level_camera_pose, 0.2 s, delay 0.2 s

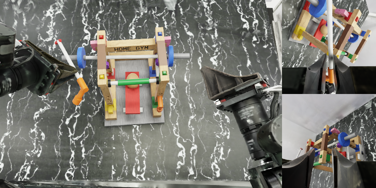R 164 485 228, -24 4 97, 61 78 12, 32. L -156 510 242, 33 72 61, 53 -68 50, 8. Camera 803, 2 94 34, 100 -2 0
R541621307476504597561578512032 L461628310533572561553432550008

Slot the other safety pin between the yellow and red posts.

R535617309483486598578559522032 L475617316550558564538419544000
